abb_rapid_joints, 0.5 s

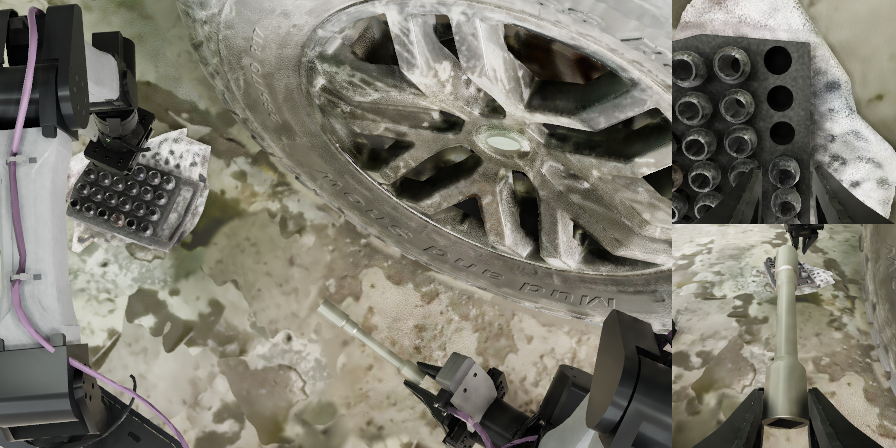R joints 8 151 37 54 -67 -59, 250 -38 220, 6 94 -33, 100 -6 1, 21. L joints 38 167 97 -15 -10 -63, 328 523 75, -4 20 -98, 98 19 0, 25. Camera 68 -33 1138, 30 19 -93, 54 -84 0
T_ROB_R: MoveAbsJ [8.2,150.9,36.8,54.2,-67.3,-58.7], vmax, fine, tool0;
T_ROB_R: g_MoveTo 21.3;
T_ROB_L: MoveAbsJ [38.0,166.8,97.1,-15.3,-10.4,-62.6], vmax, fine, tool0;
T_ROB_L: g_MoveTo 25.2;

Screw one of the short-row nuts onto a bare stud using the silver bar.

T_ROB_R: g_MoveTo 0.0;
T_ROB_L: MoveAbsJ [38.3,169.8,99.6,-13.4,-13.0,-64.5], vmax, fine, tool0;
T_ROB_L: g_MoveTo 25.1;
